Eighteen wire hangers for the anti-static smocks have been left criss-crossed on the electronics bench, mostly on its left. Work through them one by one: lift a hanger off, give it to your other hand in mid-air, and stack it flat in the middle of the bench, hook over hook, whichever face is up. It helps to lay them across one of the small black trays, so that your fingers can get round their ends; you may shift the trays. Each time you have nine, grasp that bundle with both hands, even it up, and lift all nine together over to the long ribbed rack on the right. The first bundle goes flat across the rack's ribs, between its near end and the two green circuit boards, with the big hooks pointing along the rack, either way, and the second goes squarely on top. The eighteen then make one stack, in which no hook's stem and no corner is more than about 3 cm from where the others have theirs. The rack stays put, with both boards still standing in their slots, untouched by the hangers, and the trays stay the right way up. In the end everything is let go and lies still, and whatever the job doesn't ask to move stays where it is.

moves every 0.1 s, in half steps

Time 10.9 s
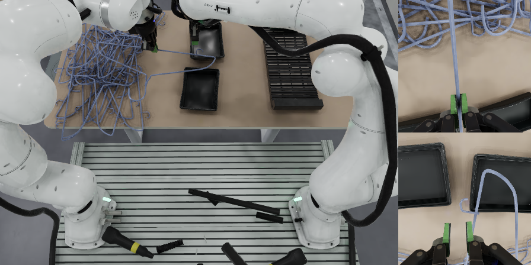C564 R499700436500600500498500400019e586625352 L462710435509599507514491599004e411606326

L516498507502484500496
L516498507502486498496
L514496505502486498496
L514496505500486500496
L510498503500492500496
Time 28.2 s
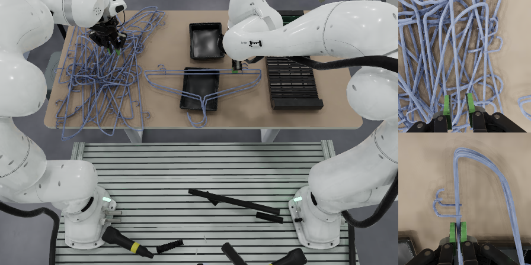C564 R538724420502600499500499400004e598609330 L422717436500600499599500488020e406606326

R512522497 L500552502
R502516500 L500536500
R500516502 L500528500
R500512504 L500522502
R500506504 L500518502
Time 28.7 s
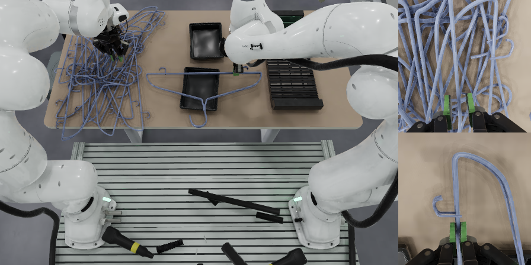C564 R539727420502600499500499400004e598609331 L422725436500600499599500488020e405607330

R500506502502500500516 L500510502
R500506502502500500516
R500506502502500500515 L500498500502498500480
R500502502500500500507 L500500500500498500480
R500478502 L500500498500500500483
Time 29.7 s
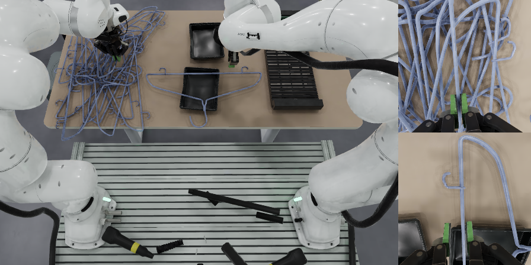C564 R532715423501600500501500400019e597609330 L422724437500600500599500489004e405607329

R451480521 L493442488500514500496
R451480519 L487440477500526498496
R451476519 L486462463500532496496
R451478519 L490480456500536496496
R451478521 L496496458500536498496
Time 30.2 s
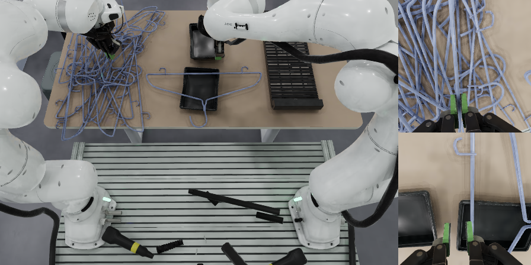C564 R519709428501600500501500400019e593613338 L419713429501600500593499463004e405603318

R451478521500500502500 L496496464500536498496
R451476521 L496496466500536498496
R451476519 L498498466500536496496
R449478519 L498496470500536496496
R449478521 L499496474500536496496
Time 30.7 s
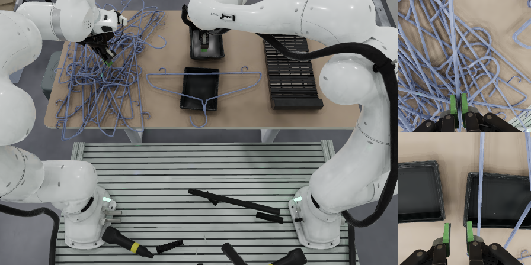C564 R506704432500600500501500400019e588619345 L419713421502600499575498434004e405602310

R453476522 L499496478500536498496
R451476521 L501498480500536498496
R471484512 L503498482500536498496
R490494504 L503496486500536498496
R506498502 L505496488498536498496
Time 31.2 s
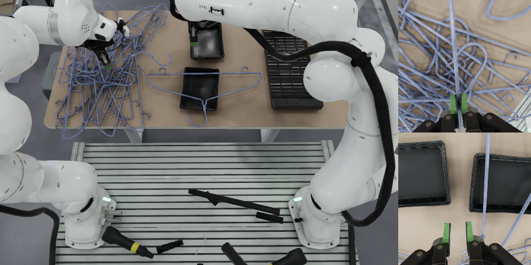C564 R499701436501600500500500400019e582625350 L419712417503600498548497412004e405602306

L507496490498536496496
L510496494498536496496
L512496497498536498496
L516494497498536498496
L516496501498536498496
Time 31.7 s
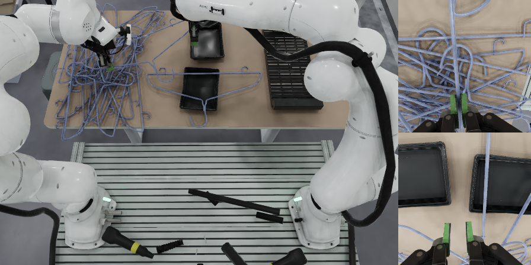C564 R499700436501600500500500400019e583624350 L422711415504600495515495401004e404602306

L518498505498536498496
L522498505498536498496
L526498507498534500496
L522496505498530500496
L516498505498522500496
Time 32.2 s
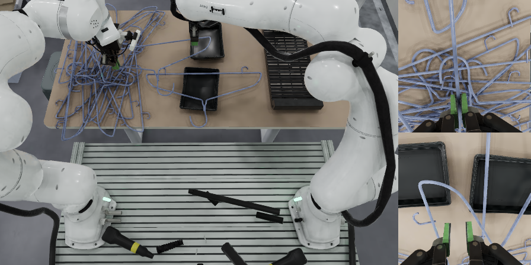C564 R499700436501600500500500400019e583624350 L428711416502600493485494401004e405602309

L514498503498514498496
L512500503500512500496
L516500503500514500496
L516500503498514500496
L514498503498512500496
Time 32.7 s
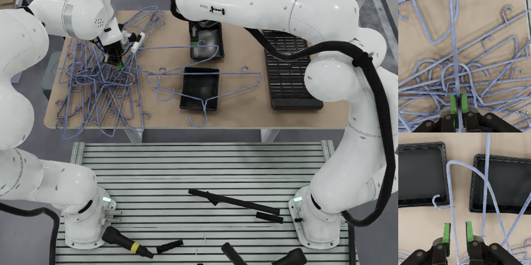C564 R499700436501600500500500400019e583624350 L432710416502600492473493404004e405602310

L512498501498508500496
L506498500
hold
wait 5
R500522500
R498542500
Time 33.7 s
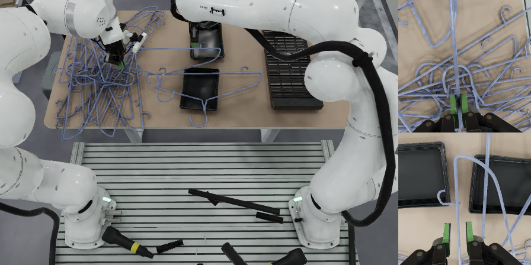C564 R499703435501600500501500400019e583624350 L433710416501600492470493405004e406602311

R498548502
R498538504
R500522502
R500520500
R500512502
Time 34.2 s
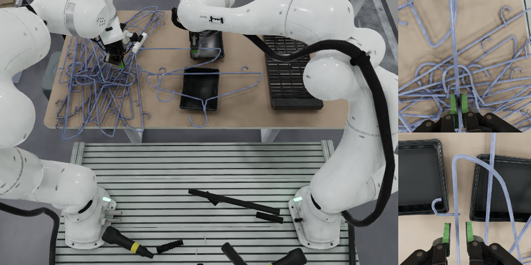C564 R499710435500600499501499400019e583625351 L433710416501600492470493405004e406602311

R500506504
hold
hold
R500500502500500500480
R500500502500500500480
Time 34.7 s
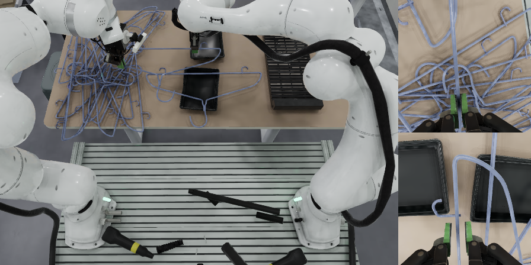C564 R499711435500600500501500400013e583625351 L433710416501600492470493405004e406602311

R498502502500500500482
R498502502500500500492
L500500502500500500516
L502498502500500500516
L502474502502492500515
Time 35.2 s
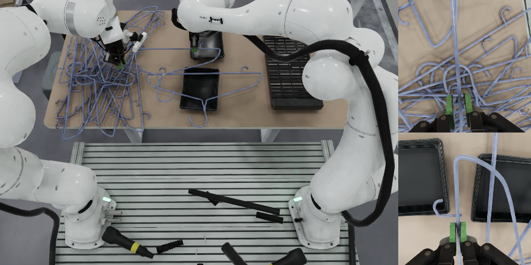C564 R499711436500600500501500400004e583625351 L433709417502600492471493404017e406602311

L498452502502482500506
L496452502502472500500
L496474500500464500500
R524500491 L500494506500462500500
R545502482 L502492508502464502500
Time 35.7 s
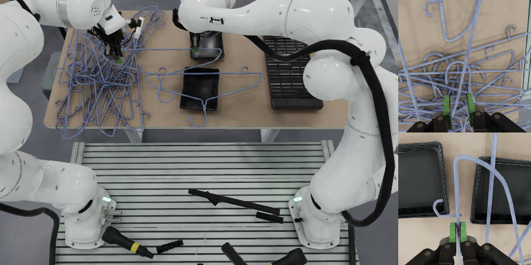C564 R501711435501600499501499400004e584624350 L433702418504600494500494400020e405602308

R561502475 L503496510502464502500
R557504475 L503506510502464502500
R551506475 L501514512502464502500
R553504477502500500496 L501516510502462502500
R555504475 L500516506502462502500
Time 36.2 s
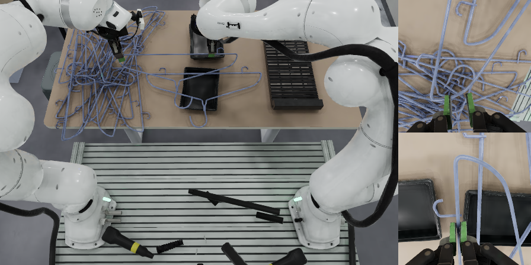C564 R516712430501600500501500400004e591615341 L433703420504600497534495406020e406602309

R553506475 L500514506502464502500
R553512477 L500516506500464502500
R553516479 L498516506500464502500
R551522477 L498516508502464504500
R547526478 L500514506502462504500
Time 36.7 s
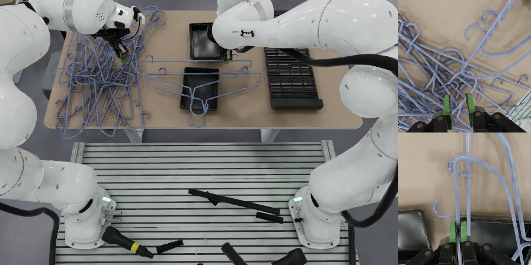C564 R529716424501600500501500400004e595610332 L434707422504600498564496423020e406602311

R541528480 L500514504502466504500
R535526484 L498512506500472502500
R527522489 L496510506500478502500
R514510493 L498512506500472502500
R504502498 L500514506502466502500
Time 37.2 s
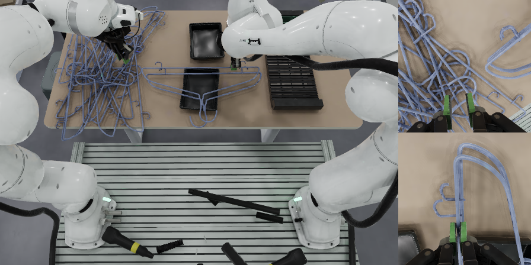C564 R536721422501600500501500400004e597608329 L434710423503600499582497443020e407603313

L500516506502464504500
L500516506500464504500
L498514506500464502500
L498514508500464502500
L498510504500478502500
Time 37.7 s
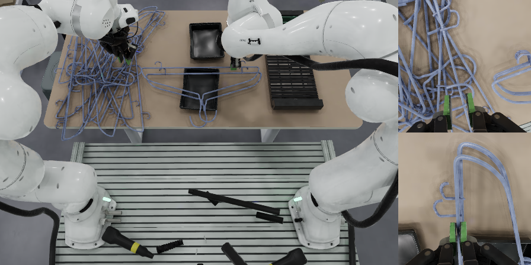C564 R536721422501600500501500400004e597608329 L434713424501600500596499472020e407603315

L500510504500480502500
L498510506500472502500
L498512506500478502500
L500506504500492502500
hold
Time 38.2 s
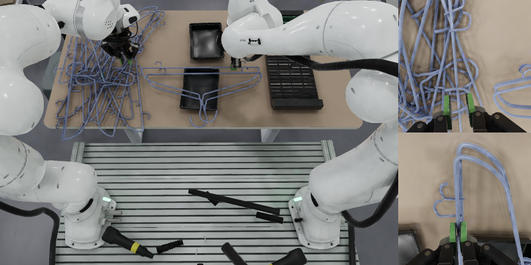C564 R536721422501600500501500400004e597608329 L434715425501600499599499487020e407603317

hold
hold
hold
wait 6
L481500483502498500500
L462498468502496500500
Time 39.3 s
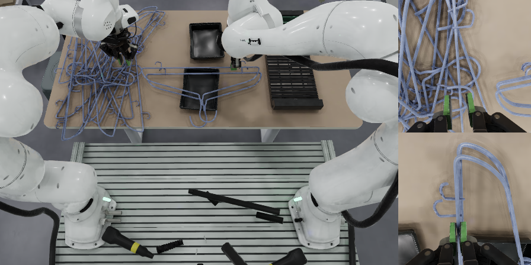C564 R536721422501600500501500400004e597608329 L432715423500600500599500488020e407603315

L450496458502496500500
L456496460500496498500
L460498462
L458498462500496498500
L456496460
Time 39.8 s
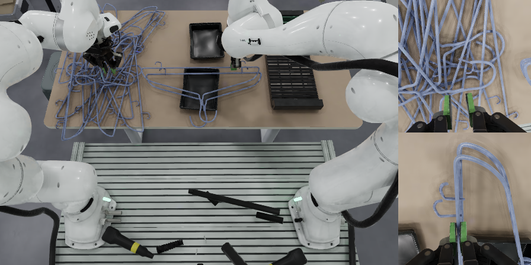C564 R536721422501600500501500400004e597608329 L419714413500600500600500492020e405602303

L456496460500496500500
L458496460
L458496462500496500500
L456496462
L454496462500496498500
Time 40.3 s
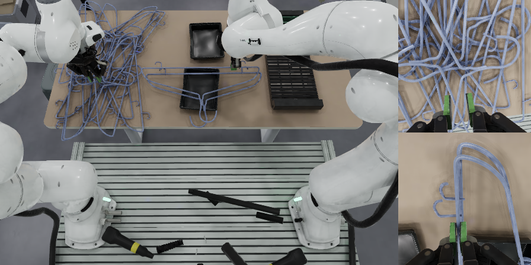C564 R536721422501600500501500400004e597608329 L408713403500600500600500496020e404602291

L456496460
L456498460500496500500
L456498462
L456496462500496500500
L456494462
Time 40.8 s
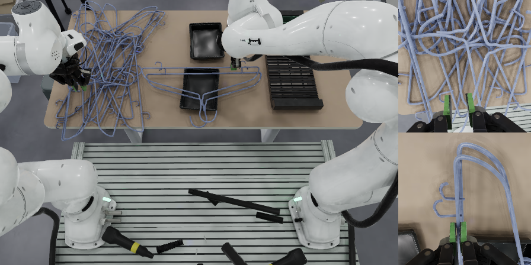C564 R536721422501600500501500400004e597608329 L396712393500600500600500500020e404605280

L456496460500496500500
L460496464
L464498470500498498500
L473498477500498498500
L485498489
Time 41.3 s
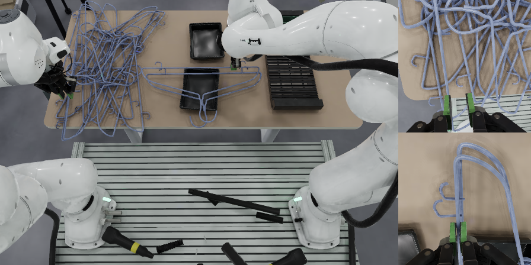C564 R536721422501600500501500400004e597608329 L387712385500600500600500503020e405607272

L490498491
L487498489
L485498487500498500500
L489498489
L492500490
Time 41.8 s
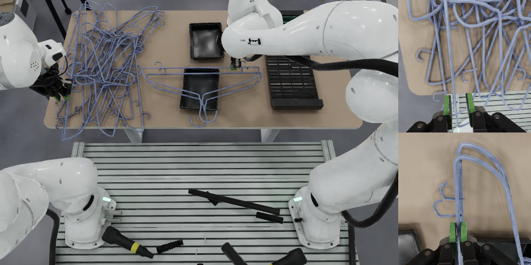C564 R536721422501600500501500400004e597608329 L384711382499600500600501504020e406608269

L490500491
L488498491
L492498494
L498498498
hold
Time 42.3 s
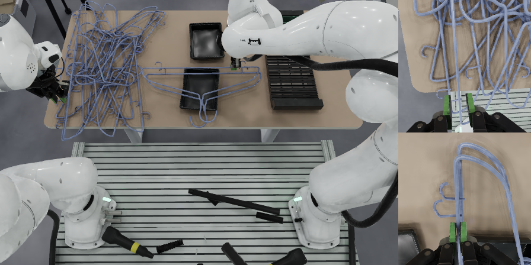C564 R536721422501600500501500400004e597608329 L382711381499600500600501504020e406609269

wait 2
R510510496 L500522500
R522520491 L500544500
R522524491 L500560502
R512520495 L498554504
R502514498 L498540504
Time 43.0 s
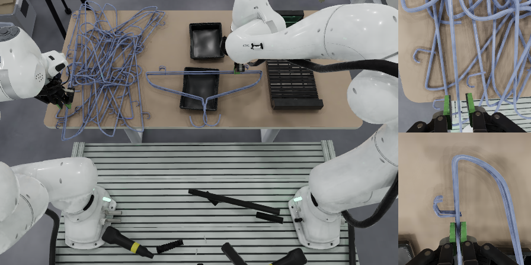C564 R539725420501600500500500400004e597608328 L383722380500600500600500504020e405607273

R500514500 L498532504
R500510502 L498522502
R500504504 L498518502
R500504502500500498516 L498510502
R500504502500500498516 L498506502
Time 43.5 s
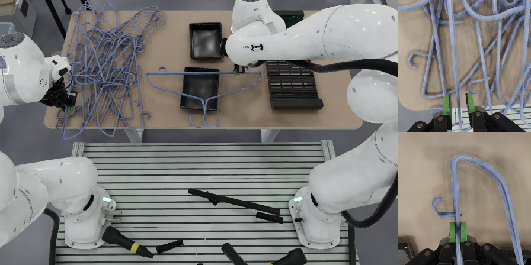C564 R540726420501600501501501400008e597608328 L383726381500600500600500504020e404606276

R500504502500500498515 L498502502502498500480
R500502502500500500507 L498500502502498500480
R500478502 L500500500500500500483
R498456500 L500500500500500500493
R484438503
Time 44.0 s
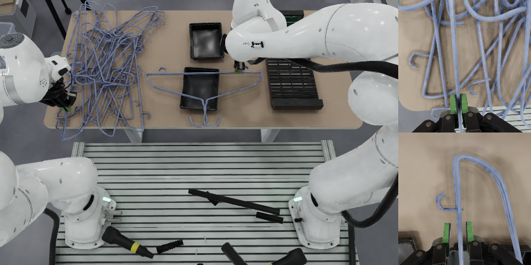C564 R539721421501600501500501400020e597608327 L382727381500600500600500504004e404606276

R468440508
R453460514 L500480500
R451472519 L502460500
R451480521 L500438506498512498496
R451476519 L499434514498524498496
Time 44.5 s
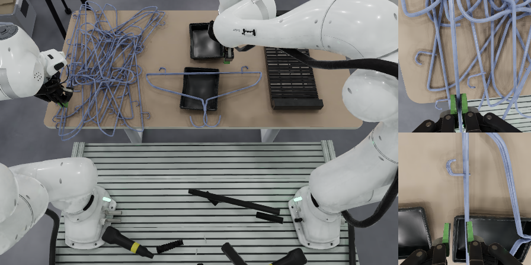C564 R527711425500600501501501400020e595609331 L382718382500600500600500498004e404607273

R451476519 L507454528498530496496
R449478519 L520474531496534496496
R449478521 L530494537496536496496
R449476519 L530494543496536498496
R449476519 L532494542498536498496
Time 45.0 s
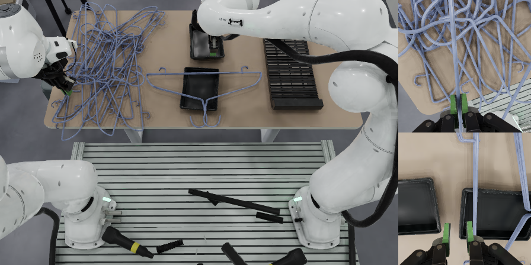C564 R514705429501600501501501400020e590614339 L388712391501600498594498466004e400605280

R451476519 L534496542496536498496
R451478521 L536496544496534496496
R449476521 L536496544496534496496
R449476521 L538494544496532498496
R449476521 L538494540496532498496
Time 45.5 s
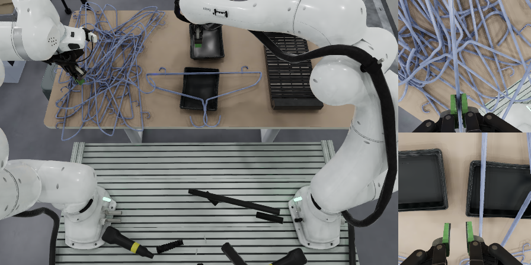C564 R501699434501600501501501400020e584621346 L397711402501600494579496438004e399602292

R473486513 L540494542496530498496
R492496504 L540496542496528498496
R506500500 L540496540496528500496
L542496540496528500496
L542496538498528498496
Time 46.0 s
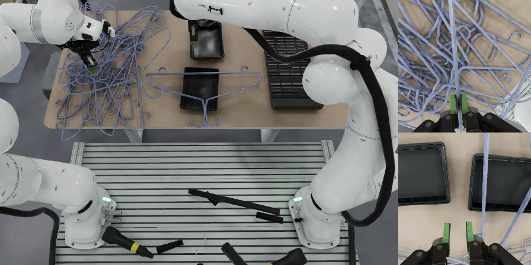C564 R499698435501600500500500400020e582623348 L408710412499600492559494420004e400602304

L542496538498526498496
L542498538496526500496
L544496538496526500496
L546496538496526500496
L544496534496524500496
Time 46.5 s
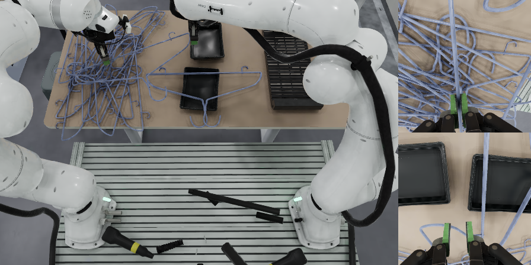C564 R499698435501600501500501400020e582623348 L419710421497599490538492408004e404603315

L546496534496524500496
L546498536498524500496
L546496534498524500496
L546496530496524502496
L527498519498514502496
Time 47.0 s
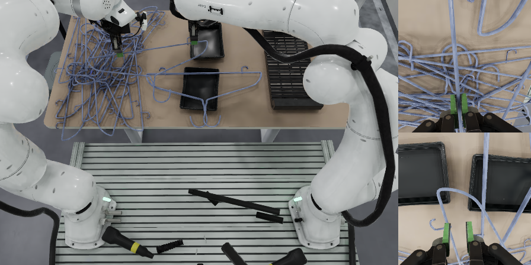C564 R499698435501600500500500400020e582623348 L431709429494599489518490402004e408605324

L523498519498510500496
L523498517498514500496
L533498520498514500496
L521502511498508500496
L510500507500506500496
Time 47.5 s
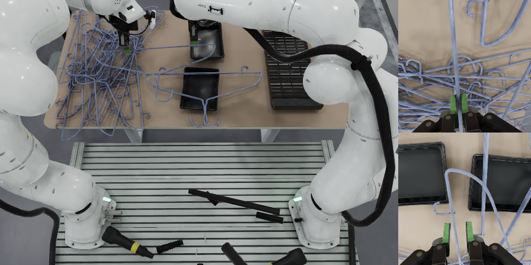C564 R499698435501600500500500400020e582623348 L436709433492599489508489401004e410607329

L512498507500506500496
L518498509500506500496
L516500509498506500496
L510500507
L512498507498506500496
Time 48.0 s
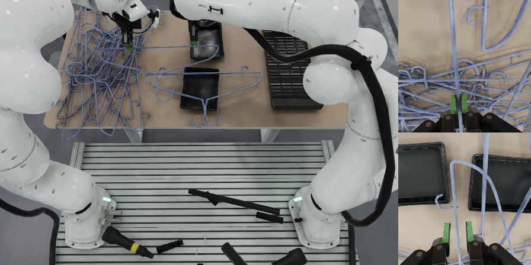C564 R499698435501600500500500400020e582623348 L440708435492599489503489401004e411608330

L514500507500506500496
L510500503
hold
hold
hold
R500520500498500502500
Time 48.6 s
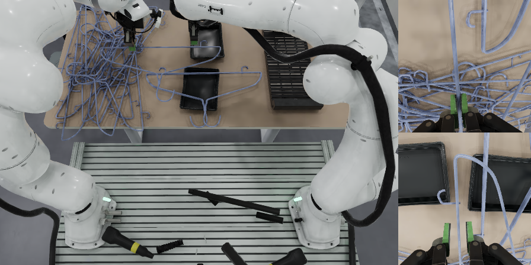C564 R499699435501600500500500400020e582623348 L441708435492599489501489401004e412608331

R500540502
R500546504
R498538504
R498522502
R498518502
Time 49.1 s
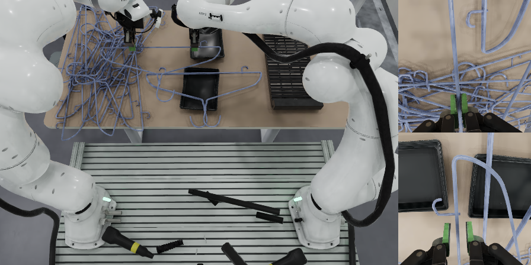C564 R499707435500600499501499400020e582624349 L441708435492599489501489401004e412608331

R498510502
R500506502
R500502504
hold
R500500502502500498480
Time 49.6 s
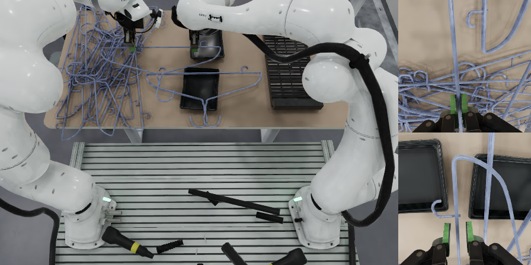C564 R499708435500600499501499400019e582624349 L441708435492599489501489401004e412608331

R498502502502500498480
R498500502500500500482
R500500502500500500491
R500500500500500500495 L500500502500500500516
R500500500500500500495 L500500500498500500516
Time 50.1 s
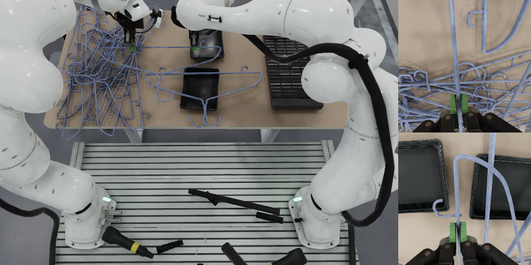C564 R499708435500600500501500400004e582624349 L441708435492599489501489401009e412608331

R500500500500500500495 L502472502500492500515
L504444504500482500506
L500446496502472498500
L493472486502466498500
R524502491 L489498483504464498500
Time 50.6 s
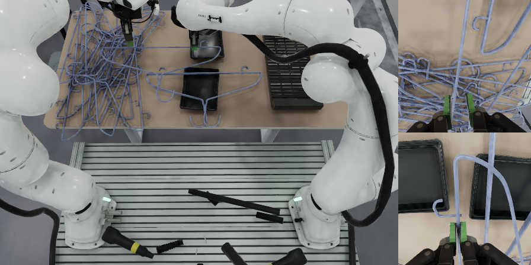C564 R499708435500600500501500400004e582623348 L440700435495599489524490403020e410607328

R545504484 L489496481504464498500
R561504477 L489498477504464498500
R557504477 L487504479504464498500
R553506477 L491512480504464498500
R555504479 L491514482504464500500
